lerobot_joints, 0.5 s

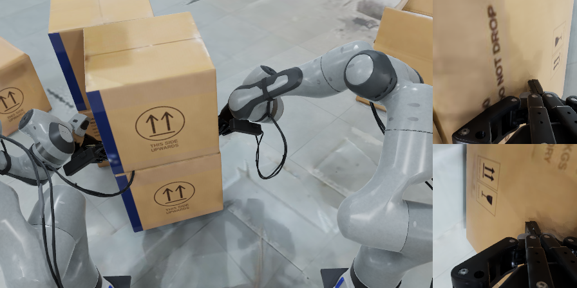R joints -15 49 47 -110 -3 160 2, 569 30 248, 0 57 -82, -30 79 54, 0. L joints 86 38 -67 -149 0 169 15, 483 373 247, 27 -50 -82, -11 83 -54, 0. Camera -450 0 1253, 70 1 -71, -2 -100 -4
{"right_j1.pos": -15.0, "right_j2.pos": 49.1, "right_j3.pos": 46.8, "right_j4.pos": -110.2, "right_j5.pos": -2.7, "right_j6.pos": 159.7, "right_j7.pos": 2.4, "right_grip.pos": 0, "left_j1.pos": 85.7, "left_j2.pos": 38.5, "left_j3.pos": -66.8, "left_j4.pos": -149.3, "left_j5.pos": -0.4, "left_j6.pos": 168.7, "left_j7.pos": 15.4, "left_grip.pos": 0}

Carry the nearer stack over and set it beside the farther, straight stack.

{"right_j1.pos": -3.6, "right_j2.pos": 51.2, "right_j3.pos": 45.4, "right_j4.pos": -102.3, "right_j5.pos": -1.8, "right_j6.pos": 160.4, "right_j7.pos": 8.8, "right_grip.pos": 0, "left_j1.pos": 91.3, "left_j2.pos": 39.8, "left_j3.pos": -68.9, "left_j4.pos": -145.7, "left_j5.pos": 0.5, "left_j6.pos": 161.4, "left_j7.pos": 18.4, "left_grip.pos": 0}
